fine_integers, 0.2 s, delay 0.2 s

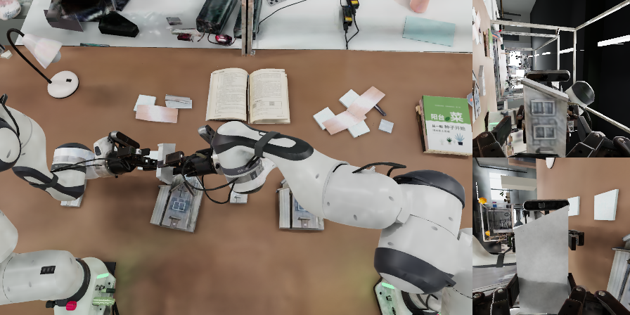R 324 241 241, -3 93 -37, 1 -37 -93, 62. L 365 273 229, 1 -93 36, -1 36 93, 87. Camera 1 4 1129, 38 2 -93, 3 -100 -1
32388,24053,24068,-19539,-274,190,6244,36532,27343,22881,12033,83,132,8690

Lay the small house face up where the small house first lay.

32667,24174,24175,-19519,-264,142,2243,36750,25733,23486,12008,150,252,8695
